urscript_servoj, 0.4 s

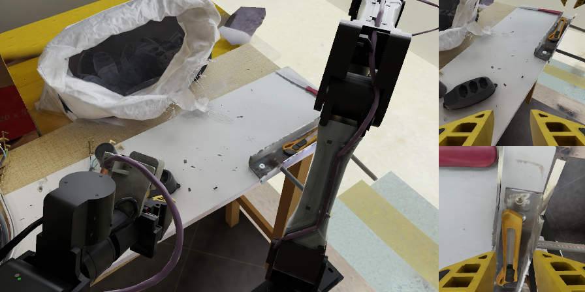R joints -59 125 111 -78 -5 24, 227 -575 80, 4 9 -100, -99 -12 -5, 30. L joints -60 68 45 -6 -1 -1, 190 -99 192, 44 -75 -50, -86 -51 1, 29. Camera -123 2 701, 51 -37 -78, -59 -81 0
servoj([-1.0225, 2.1895, 1.9380, -1.3687, -0.0845, 0.4222]) # right
rq_move(173) # right
servoj([-1.0512, 1.1939, 0.7898, -0.1134, -0.0113, -0.0148]) # left
rq_move(177) # left

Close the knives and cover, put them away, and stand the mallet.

servoj([-0.9652, 2.2298, 2.0393, -1.3584, -0.0244, 0.1065]) # right
rq_move(159) # right
rq_move(174) # left
